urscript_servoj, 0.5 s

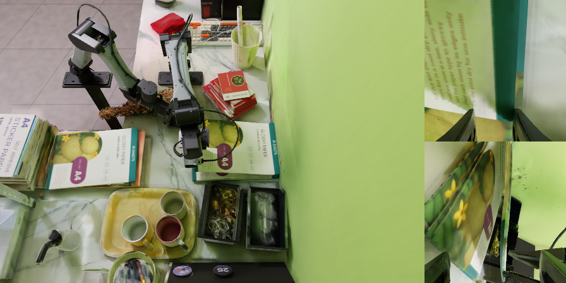R joints 59 123 51 59 -4 -96, 264 254 68, 44 87 -23, 2 24 97, 71. L joints 10 119 100 -73 -8 9, 383 298 87, -5 13 -99, 0 -99 -13, 31. Camera 828 345 1014, -45 0 -89, 0 100 0
servoj([1.0277, 2.1467, 0.8961, 1.0261, -0.0746, -1.6790]) # right
rq_move(70) # right
servoj([0.1659, 2.0745, 1.7519, -1.2789, -0.1373, 0.1649]) # left
rq_move(175) # left

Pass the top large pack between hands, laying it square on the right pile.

servoj([1.0427, 2.3119, 1.2005, 0.9397, -0.0445, -1.6572]) # right
